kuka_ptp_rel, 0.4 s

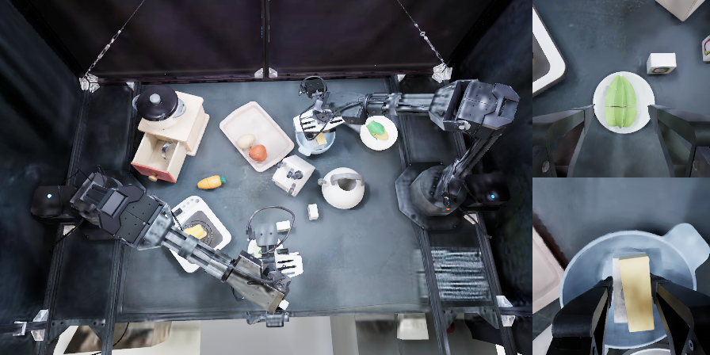R joints -29 10 24 -9 49 55, 203 -142 40, 17 3 -99, 21 -98 1, 33. L joints -30 41 -31 23 100 -127, -163 20 94, 50 8 -86, 12 -99 -2, 53. Camera -275 18 974, 34 -1 -94, -3 -100 0

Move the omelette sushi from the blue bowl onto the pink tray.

R: PTP_REL {A1 0.32, A2 -2.98, A3 -2.77, A4 0.34, A5 6.04, A6 -0.82}
R: GRIP(0.0)
L: GRIP(54.6)
